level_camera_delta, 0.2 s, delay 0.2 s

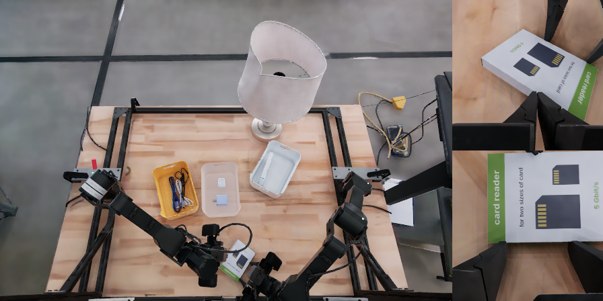R 66 1024 27, -58 71 39, 57 3 82, 55. L -11 988 77, 63 78 0, -4 3 -100, 0. Camera 1036, 0 90 43, 100 0 0

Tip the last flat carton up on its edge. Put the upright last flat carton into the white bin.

R500500500500500500501 L516472488505500507500
